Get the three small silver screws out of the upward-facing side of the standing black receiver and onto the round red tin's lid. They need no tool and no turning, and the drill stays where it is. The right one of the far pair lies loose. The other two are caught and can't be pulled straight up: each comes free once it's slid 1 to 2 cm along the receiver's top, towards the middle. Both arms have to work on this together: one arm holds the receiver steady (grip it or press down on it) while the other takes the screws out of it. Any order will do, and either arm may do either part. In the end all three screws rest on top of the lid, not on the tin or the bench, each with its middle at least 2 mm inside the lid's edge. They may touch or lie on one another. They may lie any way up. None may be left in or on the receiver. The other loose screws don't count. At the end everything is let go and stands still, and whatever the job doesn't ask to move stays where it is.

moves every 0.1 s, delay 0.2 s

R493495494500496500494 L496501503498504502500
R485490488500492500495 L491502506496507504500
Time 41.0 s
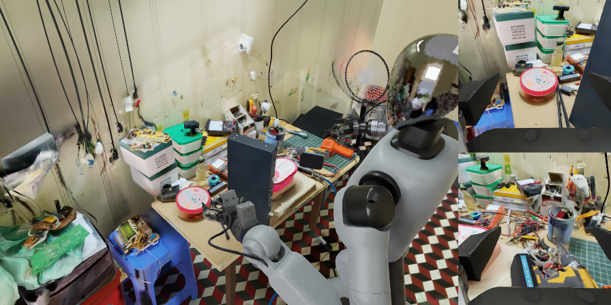C535 R605688563417525550552500586099e723697459 L489689451460523588591497542098e583702330

R479485484500489500487e518481530 L485503508493509506489e456474480
R476483481500487500490e522474537 L485503509492511507489e451467478
R482490485501489499493 L488504506493509505492
R482489485501489499488 L487504505494508504490
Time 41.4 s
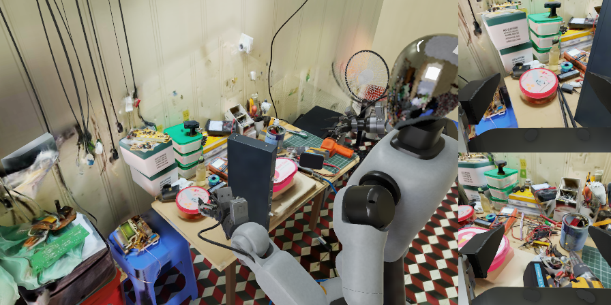C535 R597682557411525537539500592087e727693468 L485688455470527591595508529090e570695325

R477486482500488499490e511476538 L486501507493510506492
R479486484500489500492e513471537 L486500505493508505494e464470493
R480489484500489499488 L487498505493508505491e464466494
R478488482500488499490 L488497506491510506492
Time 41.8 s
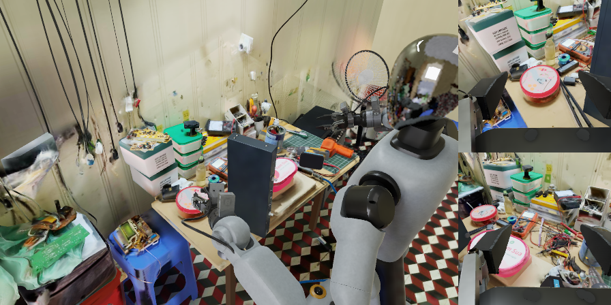C535 R588675549406524523523499597076e731685482 L481688458480534592597517515081e555685322

R480487484500489499493e504472536 L488497504493508505494
R480487484500489500489e504465538 L487495504493508505490
R478487483501488499490 L488494506491509505492
R480489485500489499493 L488491505492508505494
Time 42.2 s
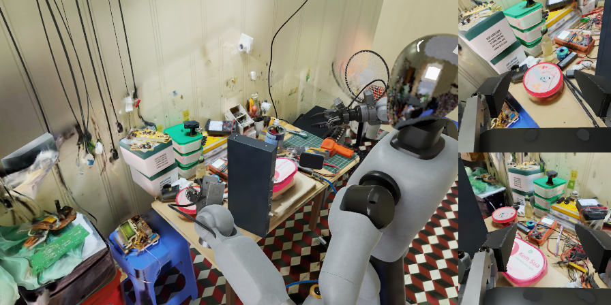C535 R581670542404525509509500600066e732676494 L478687460488541590597524502072e543674321

R480488485500489499488 L490491504492508504490
R477486482500487500490 L490490505490509504491
R480488485501489500493e491454535 L490488505492507505493
R481490486500490499489e489442534 L491487504491507505489
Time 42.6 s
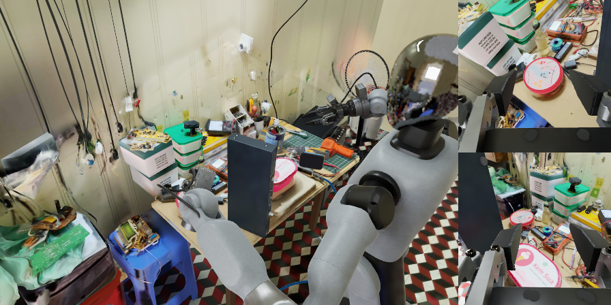C535 R571663533404524490489500599050e730659511 L474683463498554584594531483058e530658325

R478488483500488498490 L494486504489508504491
R481491486501489498493 L493483505491507504494
R481491487501489498488 L495484504491506504489
R478489484500488499490 L497482505489507504490
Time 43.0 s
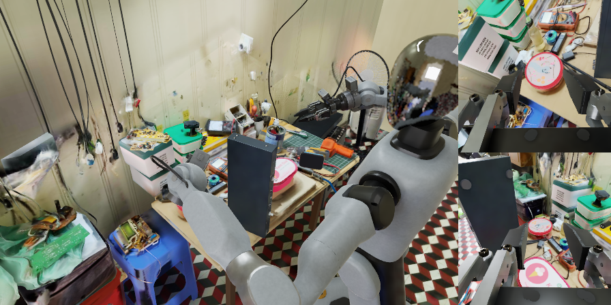C535 R563657525406525475474499596040e722635524 L472677465503564577589534469048e521640330

R481491487501490499493 L497481505491506504493
R480490487501490499489 L498479505490505504488
R477486483500488499490 L502478505488506504489
R479487485501489500493 L503478506490505504492
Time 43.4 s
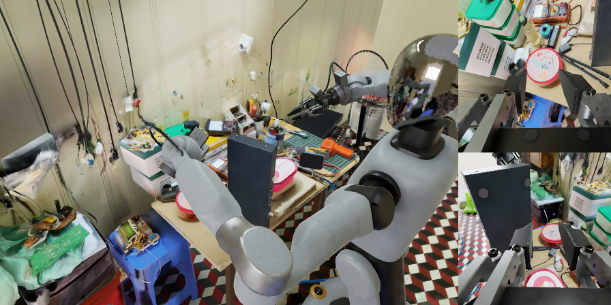C535 R556653519411525462460500592030e711614531 L472671466505574567584533457038e516625337

R479489485501489500489 L505479505490504503488
R477488481501488500491 L510477505488504503490
R477487481501489500493 L510475507489504503493
R478489481501490500493 L513476506489503502494
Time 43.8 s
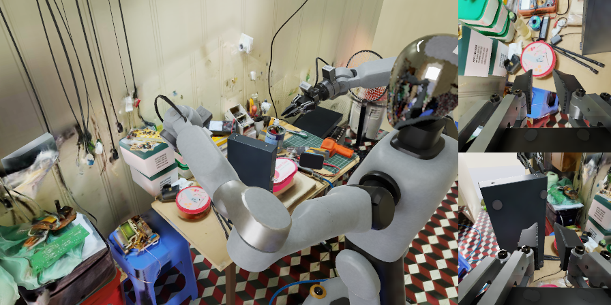C535 R548647511419525447445500584017e696602536 L475663468507584554579529446023e514609346

R477491478501489499495 L517476505488502502495
R477491477501489499500 L519476506488502503500
R478492477501490500500 L522477506488501502500
R478494475501491500500 L526479505487499501500
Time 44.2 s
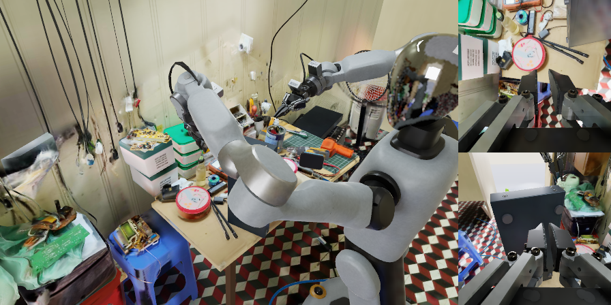C535 R538643500430527434431500572007e678595539 L482653470505593536575520437015e517592360

R479495474501491500500 L527479505488499501500e527456532
R480497473501491500493 L529482504489498501500e532456530
R481499475501492499493 L527486499489497501500
R483499477501493499500 L526490499490497500500
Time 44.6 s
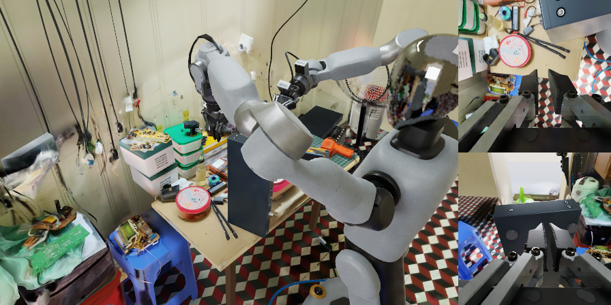C535 R531641489439528426422499563003e663592539 L494645472504598519576509435015e525578372

R487498483501495500500 L520492501492497500500e527475522
R490500487501497500500e485504501 L517494501494497500500e529476520
R492501488500497500500e488504501 L512495499495497501500
R493500489 L511497499496497500500
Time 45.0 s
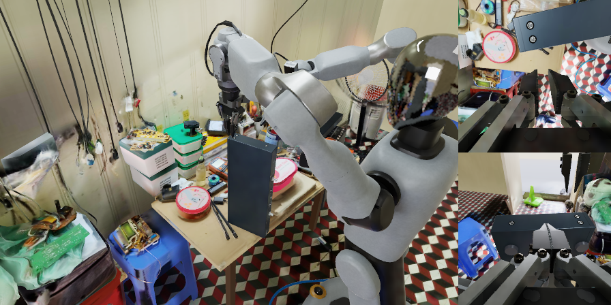C535 R526641482445530422418499557000e654591538 L504642472504600507578501437015e534568381

R494500491500498500500 L510498500497498500500e521487511
R495500494 L508498500e525485512
R496500494501498500500 L505497499498498501500
R496500494 L505499498497498500500
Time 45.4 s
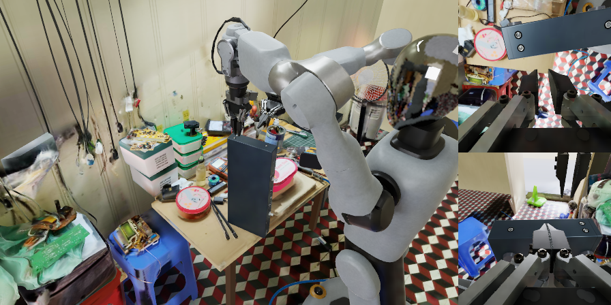C535 R524641478448530420416499555000e650592538 L509641472504600503579498439015e541563385

R496500494 L507499499
R497501494500499499500 L507498500498499500500e522490512
R498501496 L505499500e520491511
R499500498
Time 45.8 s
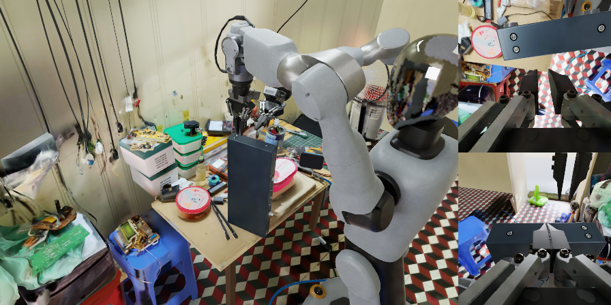C535 R523641476449531420415499553000e648592538 L511641471505600500580496441015e546561388

L497500499
hold
hold
hold
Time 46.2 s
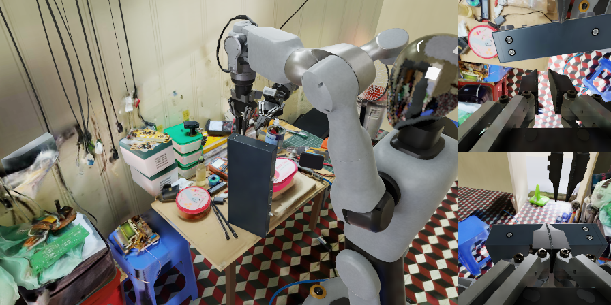C535 R522641476449531419415499553000e646592538 L512641471505600499581495441015e550559391

hold
R493509494500499500514 L497503509500501500500
R486517489500498500505 L495508518500503500500
R488520490 L494512525500504500500
R493515496500499500500 L495511525500504500500
R496509499 L497507518500503500500
R498509500500500501505 L498508513500503500500
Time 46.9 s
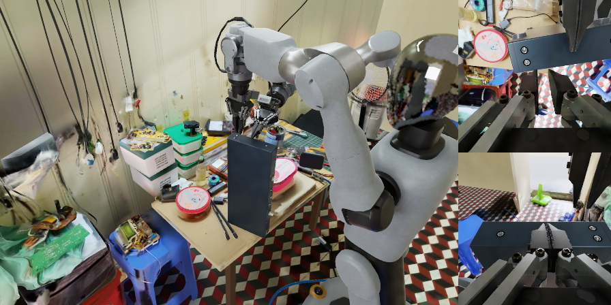C535 R518648472451531418414500551001e641594538 L509644479504600499578496438015e547560397

R500508501500500501505 L498510512
R501507501 L499510509500502499500
R503510501 L501505505
R503512501 L501501502e503499504
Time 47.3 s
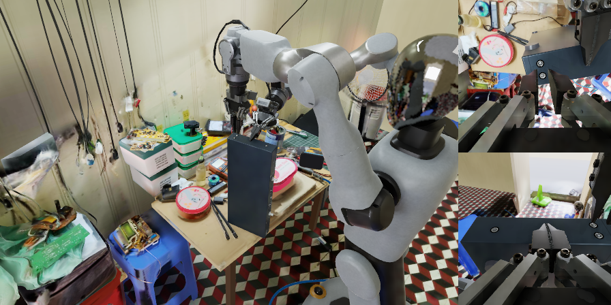C535 R518649471451530418414498550001e639596538 L508648484504600499576496436015e545561401

R504514502
R504517502
R505519502
R506522502502500497500
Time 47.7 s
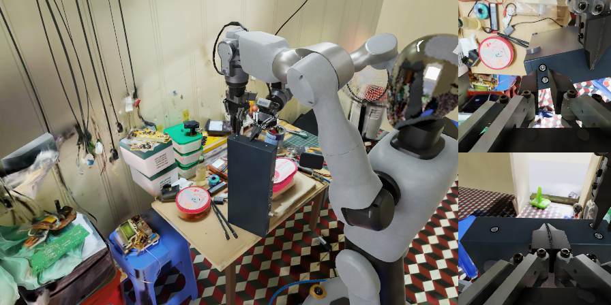C535 R518649471451528418414497551001e640596538 L508648484505600499576496435015e545562402

R506522502502500496500
R506521502502500496500
R506521502502500496500
R506521502502500496500
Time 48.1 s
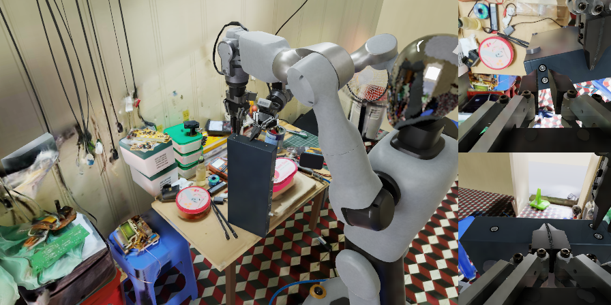C535 R518649471450527418414496551001e640596539 L508648484505600499576496435015e545562402

R506521502502500496500
R506521502502500496500
R506521502502500496500
R506521502502500496500
R506521502502500496500
R506521503502500496500 L500503500
R506521503502499496500 L499505500
R506521502502499495500 L500505499
R505521502502500495500 L500505499
R505521502502500496500 L500505499
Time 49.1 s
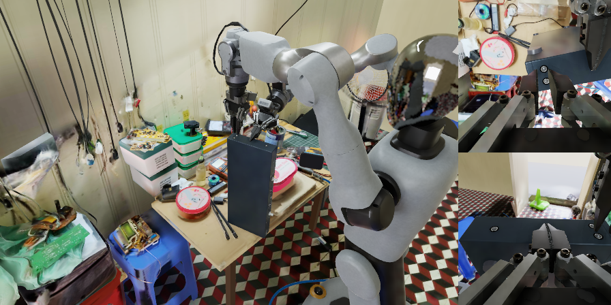C535 R518649471450527417414496551001e640597539 L508649484504600499576496435015e545562403

R505521502502500496500 L500504499
R505521502502500496500 L501504499
R505521502502500496500 L501504499
R505521502502500496500 L500504499
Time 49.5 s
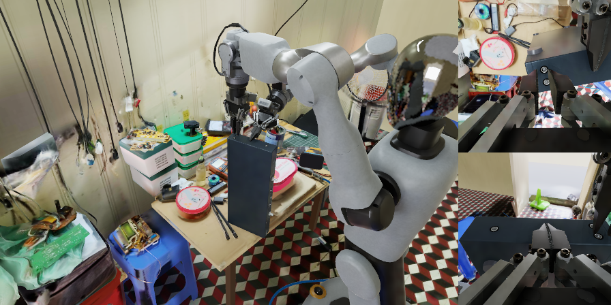C535 R518649471450527417414496551001e640597539 L508649485504600499576497435015e545562403

R506521502502500495500 L500504499
R506521502502500495500 L500504499
R505521502502500496500 L500504499
R505521502502500496500 L500504499
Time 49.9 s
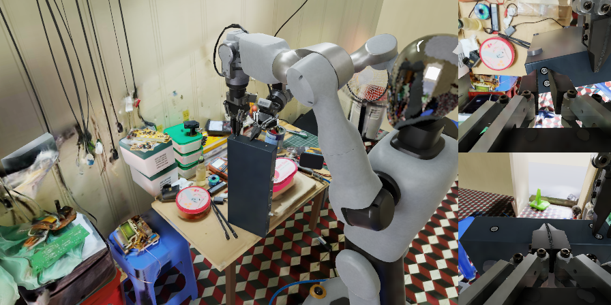C535 R518649471450526417414496551001e640597539 L508650485504600499576497435015e545562403

R505521502502500496500 L500505499
R506521502502500496500 L500506499
R506521502502500496500 L500500500
R505521502502500495500
R505521502502500495500
R505521502502500496500
R505521502502500496500
R506521502502500496500
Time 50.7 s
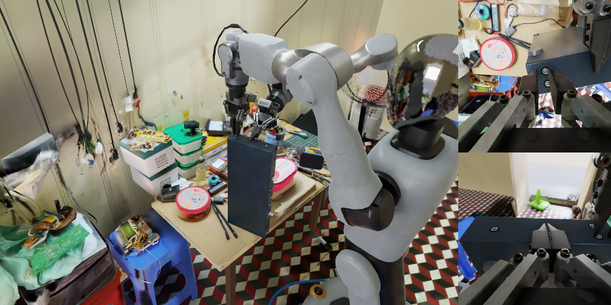C535 R518649471450526418414496551001e640597539 L508650485504600499576496435015e545562403

R506521502502500496500
R505521502502500496500
R505521502502500495500
R506521502502500495500 L500502500
R506521502502500496500 L500501500501500501486
R505521502502500496500 L500501500501500501486
R505521502502500496500 L500501499500500500492
R506521502502500496500
R506521502502500495500
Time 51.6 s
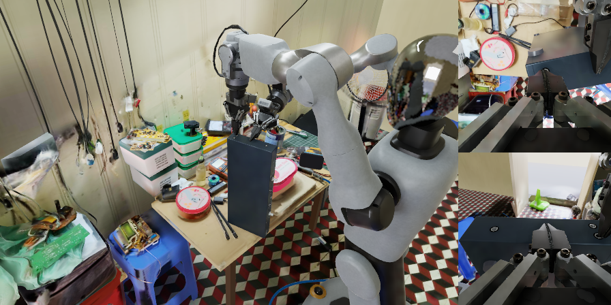C535 R518649471450526418414496551001e640597539 L508650485504600500576497435004e545562403

R506521502502499495500
R506521502502499496500 L500498500
R505521502502500496500 L500496500
R505521502502500496500 L500493500
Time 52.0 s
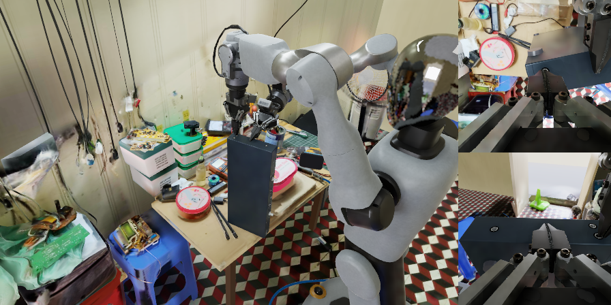C535 R518649471450526417414496551001e640597539 L508650485504600500576497435004e545562403

R506521502502500495500 L499490501
R506521502502500495500 L499487502502500502498
R506521502502500496500 L499485502503500504498
R506521502502500496500 L499490501502500503498
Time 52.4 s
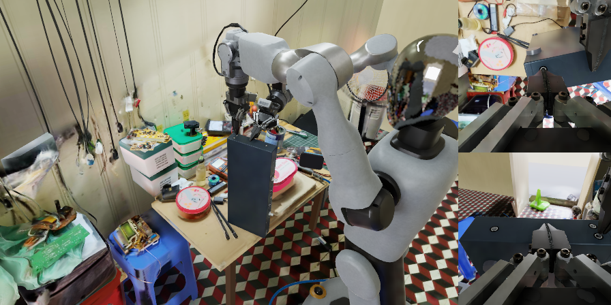C535 R518649471450526417414496551001e640597539 L508648484504600500576497435004e545561402

R506521502502500495500 L500496500
R506521502502500495500
R505521502502500496500
R505521502502500496500
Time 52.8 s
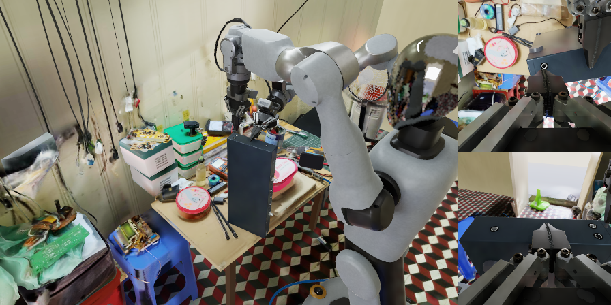C535 R518649471450526418414496551001e640597539 L507646484502600501576499435004e546561401

R506521502502500496500
R506521502502500495500
R506521502503500495500
R506521502503500496500 L488498504502500501498
R506521502502499496500 L476497508505501500498
R506521502502499496500 L467499510507501499498
R505521502502500496500 L463501510507500499498
R505521502502500495500 L465501510506500500498
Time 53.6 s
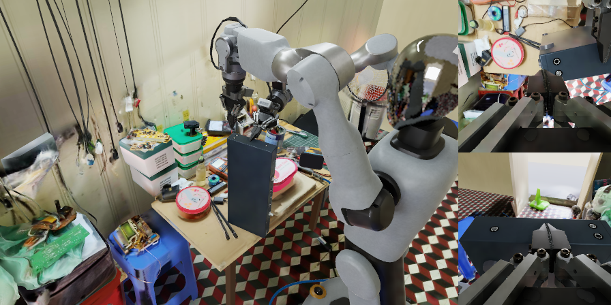C535 R518649471450526418414496551001e640597539 L500645487502600507575503434004e543563401

R505521502502500495500 L466505511506500500498
R505521502502500496500 L466509511507500499498e475516501
R505521502502500496500 L466512510506499499498e475517501
R506521502502500496500 L469516511506499499498
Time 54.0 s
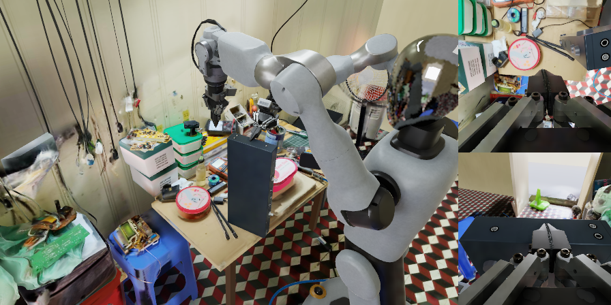C535 R518649471450526418414496551001e640597539 L486647492502599516575509434004e535567401

R506521502502500496500 L472520512505500499498
R505521502502500495500 L473523509504500499498
R505521502502500495500 L477527508504500499498
R505521502502500496500 L481531508503499499498
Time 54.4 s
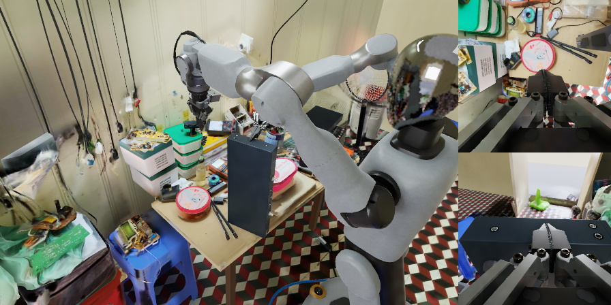C535 R518649471450526418414496551001e640597539 L475654496503597523575513435004e526574402

R505521502502500496500 L484533507502499498498
R506521502502500496500 L489534506
R506521502502500496500 L491535505
R506521502502500495500 L493536505501499499498
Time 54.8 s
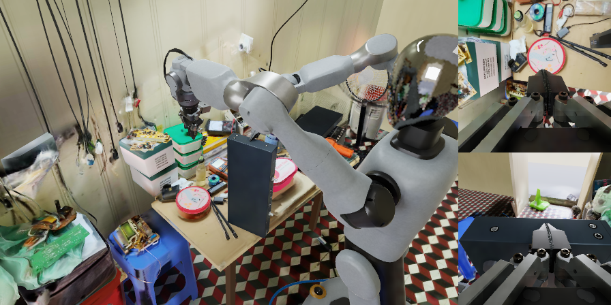C535 R518649471450526418414496551001e640597539 L467666499504596527576515436004e521580405

R506521502502499495500 L494538503
R505521502502499496500 L496539503500499498498
R505521502502500496500 L497538503
R505521502502500496500 L496538503
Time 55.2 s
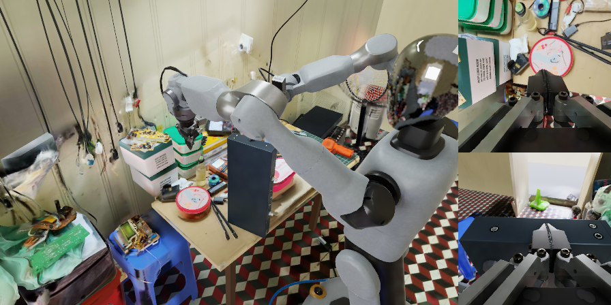C535 R518649471450526417414496551001e640597539 L465680501504596528577515437004e516586408

R506521502502500495500 L495537503500499498498
R506521502502500495500 L495538503
R505521502502500495500 L495537504
R505521502502500496500 L495537504500499499498e488523506
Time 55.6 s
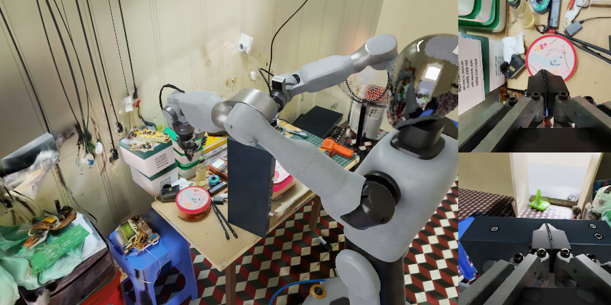C535 R518649471450526417414496551001e640597539 L463695503505596528577514438004e512593411

R506521502502500496500 L496536504500498499498e488524506
R506521502502500496500 L495537504
R506521502503500496500 L495537504500499498498
R506521502503500495500 L495537504
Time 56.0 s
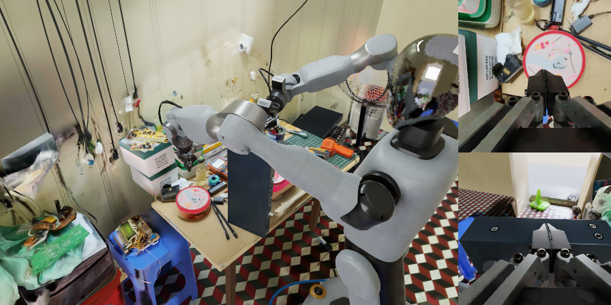C535 R518649471450526417414496551001e640597539 L461709504506596528579513440004e508601415

R506521502502500495500 L495536505
R506521502502500496500 L495533505501499499498
R505521502502500496500 L496529504
R506521502502500496500 L496523503
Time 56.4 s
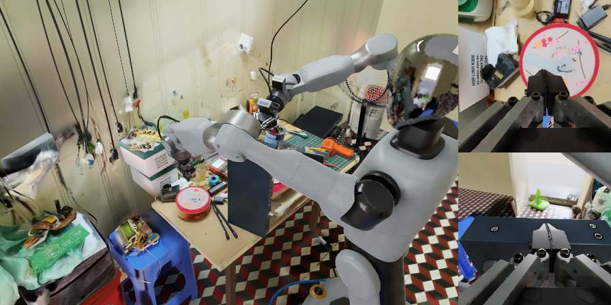C535 R518649471450527418414496551001e640597539 L459722506507596528579512440004e506609419

R506521502502500496500 L498518504
R506521502502499495500 L498515504
R506521502502499495500 L499513503500499499498
R505521502502500496500 L499510502
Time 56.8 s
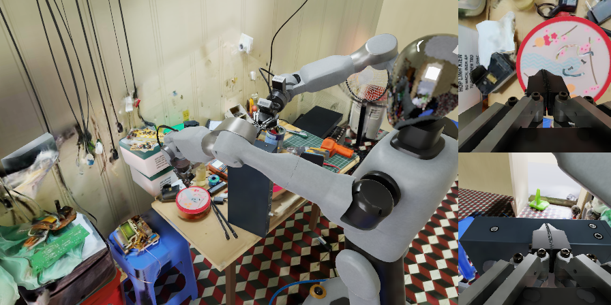C535 R518649471450527418414496551001e640597539 L457731507507596528579512440004e505616422

R505521502502500496500 L499509501
R506521502502500496500 L500508501
R506521502502500496500 L500509502
R506521502502500495500 L500508503
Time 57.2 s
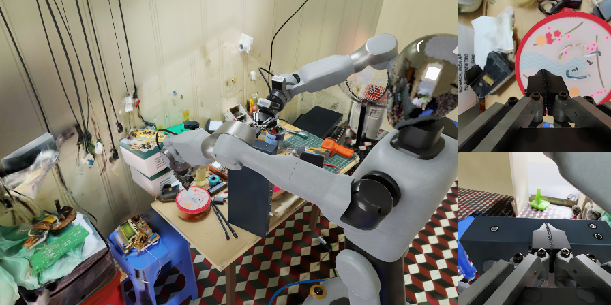C535 R518649471450527418414496551001e640597539 L457735507507596528580511441004e504619423

R506521502502500495500 L500507502
R506521502502500496500 L501504501
R506521502502500496500 L501502501
R506521502502500495500
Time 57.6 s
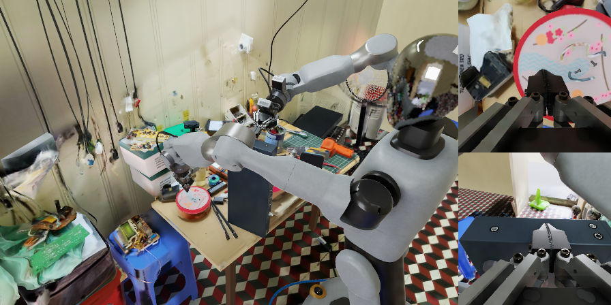C535 R518649471450527418414496551001e640597539 L457737507507596528580511441004e504621424

R506521502502500495500
R506521502502500496500
R506521502502500496500
R506521502502500495500
R506521502502499495500
R506521503502500496500
R505521502502500496500
R506521502502500496500
R506521502502500496500
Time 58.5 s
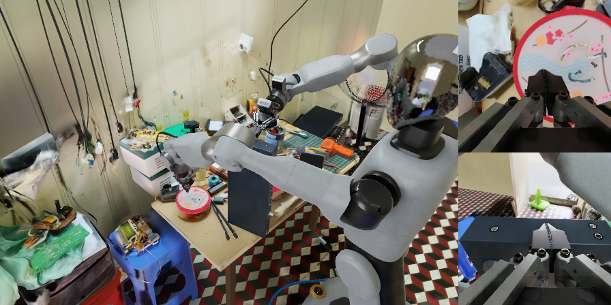C535 R518649471450526418414496551001e640597539 L457737508508596528580511441004e504621424

R506521502502500496500
R506521502502499495500 L500502500
R506521502502499495500 L500504500
R505521502502500496500 L500505500
R505521502502500496500 L499505500
R506521502502500496500 L499503500500500500514
R506521502502500496500 L499501500500499500512
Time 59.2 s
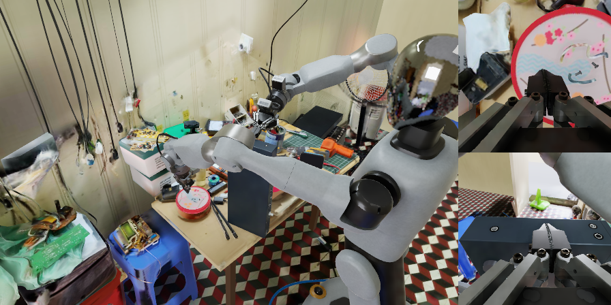C535 R518649471450527418414496551001e640597539 L457739508508596528580511441004e504622424

R506521502502500495500 L500499500501500500509
R506521502502500495500
R506521502502500496500
R505521502502500496500
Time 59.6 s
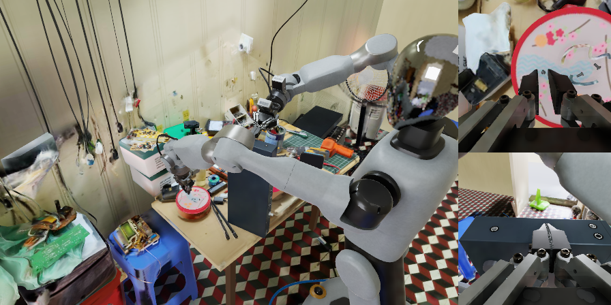C535 R518649471450526418414496551001e640597539 L457740508508595529580511441014e504622424

R506521502502500495500
R506521502502500495500 L500487499
R506521502502500496500 L500473499
R506521502502500496500 L502456497
R506521502502500496500 L505448494499501501500
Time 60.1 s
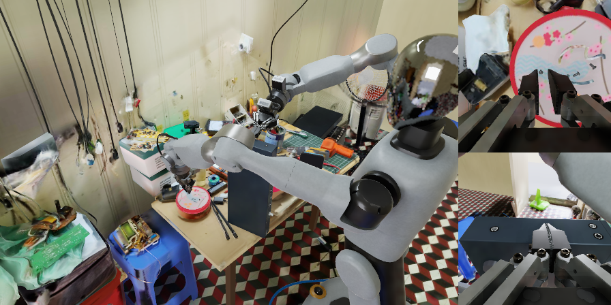C535 R518649471450526418414496551001e640597539 L457735508508595529580511441014e505618422

R506521502502499495500 L508445492
R506521502502499495500 L509445492500502502500
R505521502502500496500 L508446491
R505521502502500496500 L509446491500502501500e508472477
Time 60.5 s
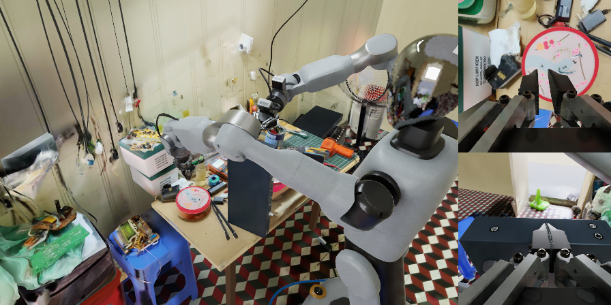C535 R518649471450527417414496551001e640597539 L459713505506596528579513440014e507605416

R506521502502500496500 L509446492e508475478
R506521502502500496500 L509445493500501501500
R506521502502500495500 L509444494500502502500
R506521502502500495500 L508443494
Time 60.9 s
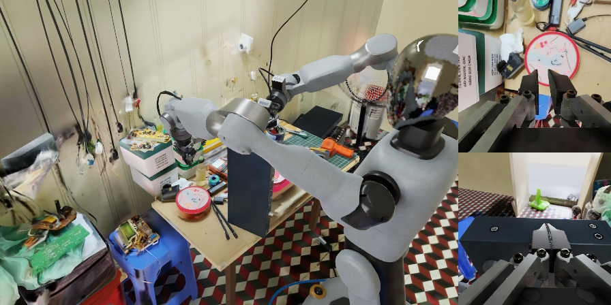C535 R518649471450526418414496551001e640597539 L463691501506596528578513439014e511593408

R506521502502500496500 L509444493500501502500
R505521502502500496500 L509444493500502502500
R506521502502500495500 L513445491499502502500
R506521502502500495500 L514447490498501502500
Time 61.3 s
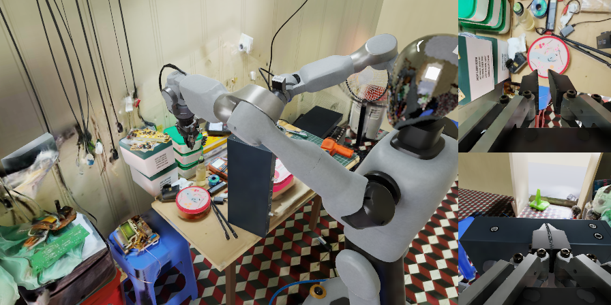C535 R518649471450526418414496551001e640597539 L467669498505596527576514437014e517584403

R506521502502500496500 L522450488496501501500
R506521502502500496500 L528455486494501501500
R506521502502500495500 L531471486493500501500
R506521502502499495500 L532486486493500501500
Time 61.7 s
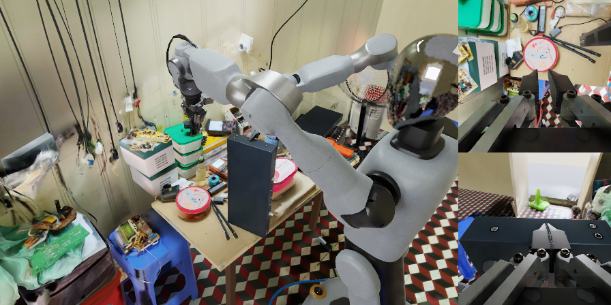C535 R518649471450526418414496551001e640597539 L474651494504597522575512435014e524576400

R506521502502500496500 L534495484492500500500
R505521502502500496500 L535499485491500499500
R506521502502500496500 L533502487491500499500
R506521502502500496500 L528504488492500500500
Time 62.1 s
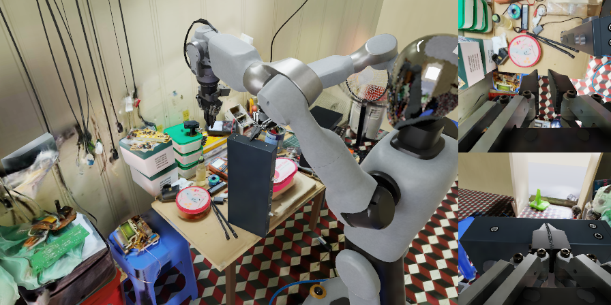C535 R518649471450526418414496551001e640597539 L487644488503599512575506435014e531569398

R506521502502499495500 L522503491494500500500
R506521502502499495500 L518503493496500500500e516490502
R505521502502500496500 L515504494e515491501
R505521502502500496500 L512504494498500500500
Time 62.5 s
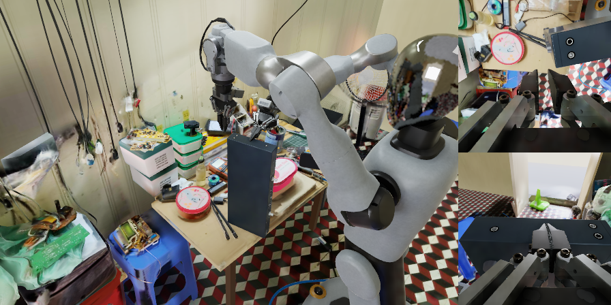C535 R518649471450526417414496551001e640597539 L498645484504600503576499435014e537566399

R506521502502500496500 L509504495
R506521502502500496500 L508503496
R506521502502500495500 L507502497
R506521502502500495500 L507502498499500500500e509495502
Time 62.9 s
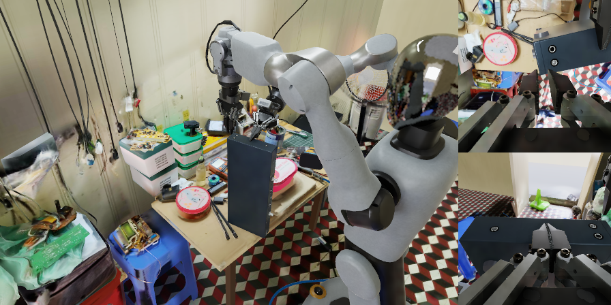C535 R518649471450526417414496551001e640597539 L502647482504600500576497435014e541563399

R505521502502500496500 L507502498e510495504
R505521502502500496500 L505502497
R506521502502500495500 L503501498
R506521502502500495500
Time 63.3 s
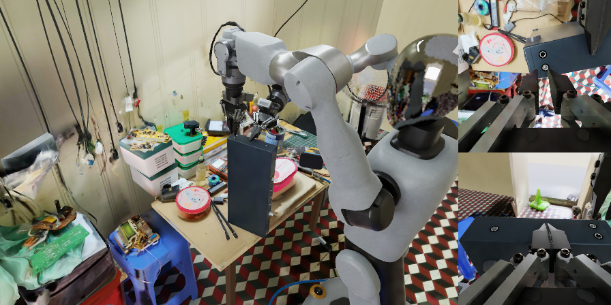C535 R518649471450526418414496551001e640597539 L505647481504600499576497435014e543562399

R506521502502500496500
R506521502502500496500
R506521502502500496500
R506521502502500495500
R506521502502499495500
R506521502502499496500
R505521502502500496500
